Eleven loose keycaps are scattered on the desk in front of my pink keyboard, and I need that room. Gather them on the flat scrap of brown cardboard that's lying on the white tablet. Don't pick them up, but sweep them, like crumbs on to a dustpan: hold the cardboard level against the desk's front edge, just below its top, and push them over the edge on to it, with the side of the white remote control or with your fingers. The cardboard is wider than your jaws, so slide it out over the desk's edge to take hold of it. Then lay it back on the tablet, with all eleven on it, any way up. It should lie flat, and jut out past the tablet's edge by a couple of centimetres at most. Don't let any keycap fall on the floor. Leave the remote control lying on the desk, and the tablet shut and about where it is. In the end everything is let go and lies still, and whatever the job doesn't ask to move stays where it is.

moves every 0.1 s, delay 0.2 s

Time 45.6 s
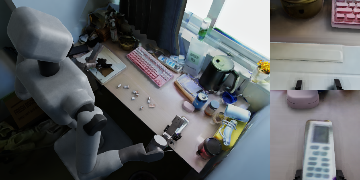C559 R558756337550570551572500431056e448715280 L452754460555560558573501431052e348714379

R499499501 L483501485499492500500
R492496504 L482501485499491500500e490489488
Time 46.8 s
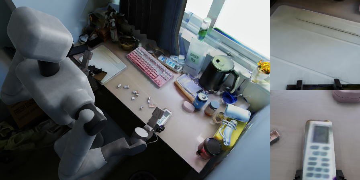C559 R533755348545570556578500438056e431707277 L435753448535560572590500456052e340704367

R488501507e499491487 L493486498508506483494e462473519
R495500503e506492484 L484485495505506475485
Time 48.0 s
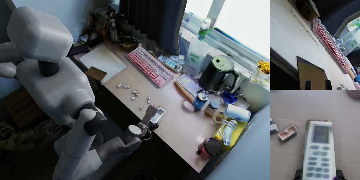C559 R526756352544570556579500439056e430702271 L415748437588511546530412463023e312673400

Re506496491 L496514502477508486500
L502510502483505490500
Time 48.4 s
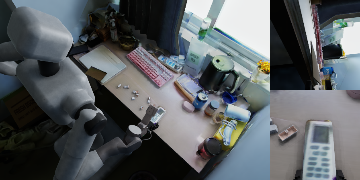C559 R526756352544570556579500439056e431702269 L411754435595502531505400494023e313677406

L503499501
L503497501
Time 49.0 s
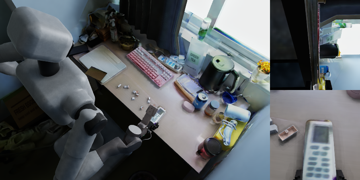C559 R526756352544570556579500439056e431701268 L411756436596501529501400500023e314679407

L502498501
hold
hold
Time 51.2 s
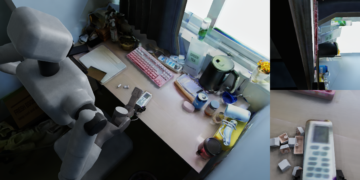C559 R506756379538570560584501446056e434707273 L421754438597500525500400499002e316682408

R484500509500488500490 L516500460498508500499
R486500504500485499490 L520500458498509500499
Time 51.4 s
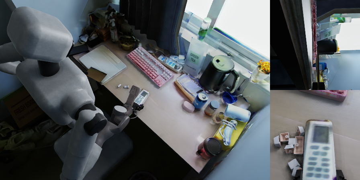C559 R503756381535570563587501451056e436707272 L422752433597500522500400499002e315681407

R487500502500483499490 L522499458499509499499
R491501497499482499490 L522500458499509499499e504512488
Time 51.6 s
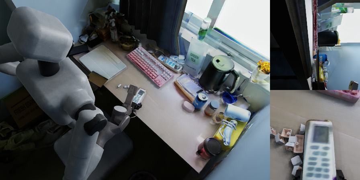C559 R499756383528570566592501460056e440707270 L425753425599501516501400500002e316682407

R492500495499480499490 L522500458498508499499e505513487
R495500494499480499490 L522500460498507499499
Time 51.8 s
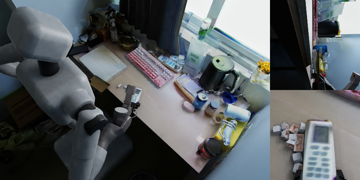C559 R496756383519570569596501472056e446706266 L430753416600501509501400501002e316684406

R497501493500481499490 L522501459498508499499
R500501495500486498490 L524504465498506499499
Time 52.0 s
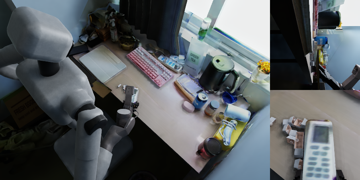C559 R493756382509570571599502486056e453704263 L434753408600501504501400501002e317686403

R502502496499491498490 L526506470499504499499
R502500498500496499490 L528510476
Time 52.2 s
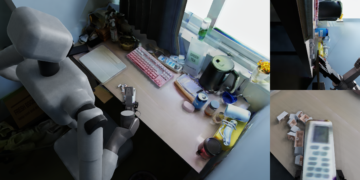C559 R492756381500569572600501499056e459702260 L438754400600501498501400502002e319689402

R503500499 L529512479
L526511484e516520480
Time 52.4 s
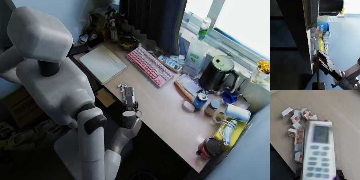C559 R492756381497570572600500504056e462701259 L444755394600500496501400503002e321693399

L522509487e515517483
L515505493
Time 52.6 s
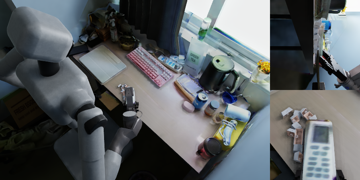C559 R492756381497569572600500505056e463701259 L449758390600500495500400503002e325698396

L510502496
L504501498
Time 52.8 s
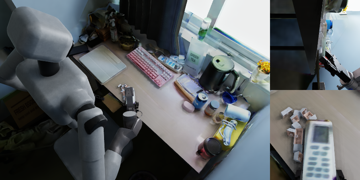C559 R492756381497570572600500505056e463701259 L453759388600500496500400503002e327701393

L501501499
hold
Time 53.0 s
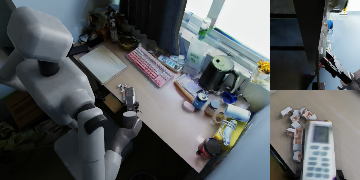C559 R492756380497570572600500505056e463701259 L455759388600500496500400503002e328702393

hold
hold
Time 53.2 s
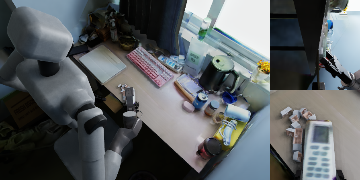C559 R492756380497570572600500505056e463701259 L455760388600500496500400503002e328702393

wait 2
R498500499500497500490 L499500501
R497500498500493500490 L497501503
R495500497499487500490 L496502506
R494500497499483500490 L496502508
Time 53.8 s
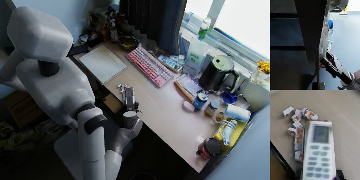C559 R491756380494569572600500508056e464701259 L455760388600500496500400503002e328702393

R495500497500483499490 L498501506
R495501498500485499490 L500501504
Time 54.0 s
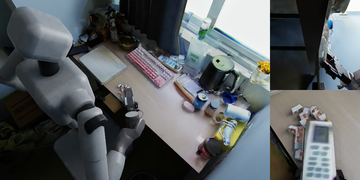C559 R490756380486570570598501518056e469700259 L454760389600500496500400503002e328702393

R494501498500486499490 L500500502
R494500499500486500490
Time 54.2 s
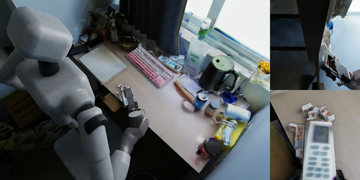C559 R489756379478570569596500530056e474699259 L454760389600500496500400503002e328702394

R494500499500486500490
R495500500500487499490
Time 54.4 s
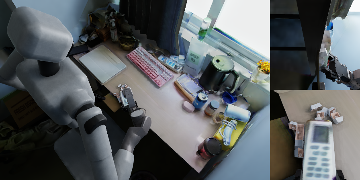C559 R487756378472569566592500539056e479698260 L454760390600500495500400503002e328702394

R495500500500489499490
R496500500500491500490
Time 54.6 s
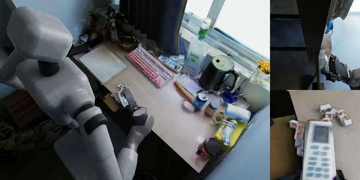C559 R486756378465569563588500548056e483698261 L454760390600500496500400503002e328702394

R499495501499495500490
R502490502
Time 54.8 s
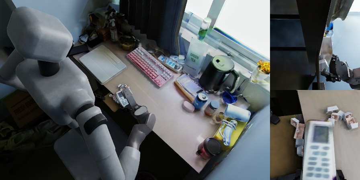C559 R485756378461569560584500554056e485698262 L454760390600500496500400503002e328702394

R506482509500498500490
R510477514
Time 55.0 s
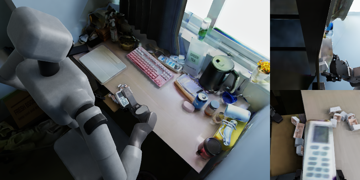C559 R485755378459570559582501557056e487698263 L454760390600500496500400503002e328702394

R518483531501497499490
R521491543501495499490
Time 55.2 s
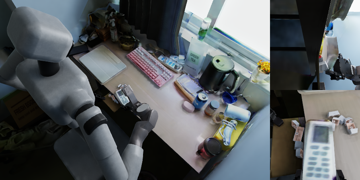C559 R486751380458570558582501558056e489699265 L454760390600500496500400503002e328702394

R525495553501494499490
R526495556501493499490e536509561
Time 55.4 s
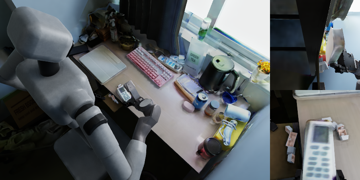C559 R489749386456570557580501560056e493701272 L454760390600500496500400503002e328702394

R527495557501493499490e536501562
R528496555501493499490
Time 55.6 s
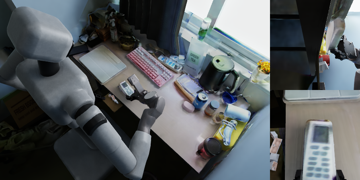C559 R494749396454570555577501564056e499705283 L454760390600500496500400503002e328702394

R521496543501495499490
R514497531
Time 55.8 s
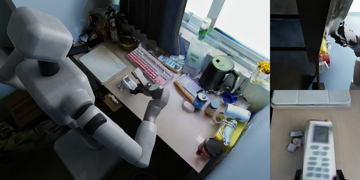C559 R499748406451570552574501568056e505705295 L454760390600500496500400503002e328702394

R506499515e513490514
R501499506e510491504
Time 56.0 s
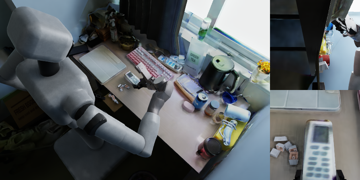C559 R503748414450570551572500570056e509705304 L454760390600500496500400503002e328702394

R502501499
hold
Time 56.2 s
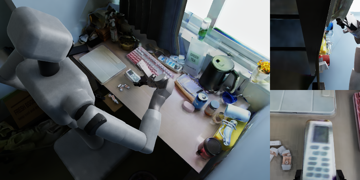C559 R503747417450569552572500570056e510704307 L454760390600500496500400503002e328702394

hold
hold
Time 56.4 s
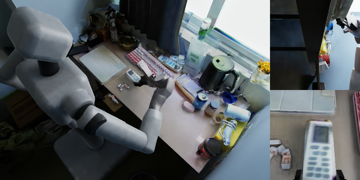C559 R503747417450570551571500570056e511703306 L454760390600500496500400503002e328702394

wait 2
R501505500 L498500500
R501509500 L497500500
R499516499 L491500506
R496521499e504496499 L486500512
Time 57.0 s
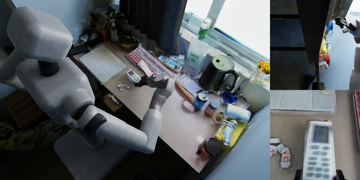C559 R504749417450570551572500570056e511703306 L453760390600500496500400503002e328701394

R489518493500499501490e505494492 L485501514
R485511487 L487501513
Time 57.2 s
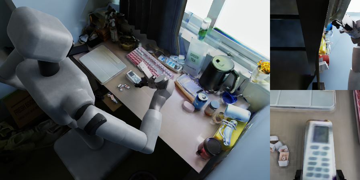C559 R504752417450570552572499570056e511703306 L451760391600500496500400503002e327700395

R479504484 L493501509
R474502482499498501490 L499501505
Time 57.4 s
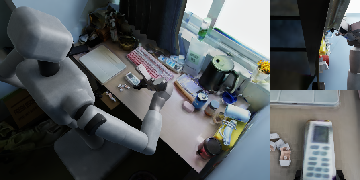C559 R502755415450570551572500570056e512702304 L448760394600500496500400503002e326699397

R474501481
R475500482
